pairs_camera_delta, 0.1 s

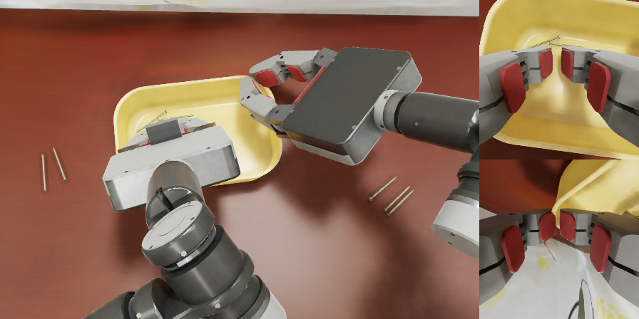R 19 -120 774, -57 -24 79, -63 74 -23, 9. L -110 -42 783, -16 -24 96, 96 -25 10, 20. Camera 769, 3 -27 -96

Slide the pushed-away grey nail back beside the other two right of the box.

R: position x=+0 y=+0 z=+0 rotation rx=+0.1 ry=+0.0 rz=+0.0 | L: position x=-4 y=-4 z=-1 rotation rx=-0.1 ry=-0.2 rz=+0.1 grip=-1
